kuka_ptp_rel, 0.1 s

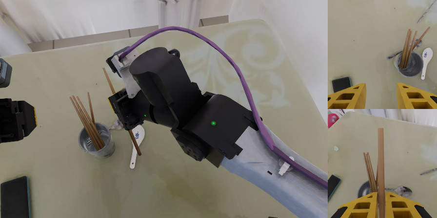R joints 42 87 80 -28 -8 15, 318 94 276, 50 65 -57, 63 -73 -28, 4. L joints 13 78 98 -84 6 10, 277 274 303, 45 -1 -89, 1 -100 2, 28. Camera 97 19 698, 40 -4 -92, -9 -100 0

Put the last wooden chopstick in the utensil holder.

R: PTP_REL {A1 0.92, A2 1.24, A3 -0.51, A4 3.57, A5 0.11, A6 -0.20}
R: GRIP(0.0)
